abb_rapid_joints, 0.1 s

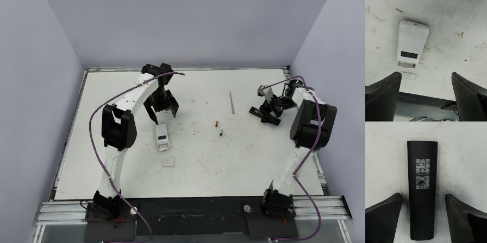R joints -19 123 89 -45 -33 -72, 431 -383 21, 33 47 -82, 83 -56 1, 64. L joints -25 132 125 -83 1 -50, 374 102 103, 0 -1 -100, 42 -91 0, 80. Camera -170 19 950, 52 0 -85, -2 -100 -2
T_ROB_R: MoveAbsJ [-19.4,122.6,88.5,-45.4,-32.9,-71.6], vmax, fine, tool0;
T_ROB_R: g_MoveTo 64.0;
T_ROB_L: MoveAbsJ [-24.9,132.2,125.2,-83.3,0.6,-50.5], vmax, fine, tool0;
T_ROB_L: g_MoveTo 79.9;

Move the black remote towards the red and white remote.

T_ROB_R: MoveAbsJ [-19.2,123.0,88.6,-45.5,-32.5,-71.3], vmax, fine, tool0;
T_ROB_R: g_MoveTo 63.9;
T_ROB_L: g_MoveTo 79.6;
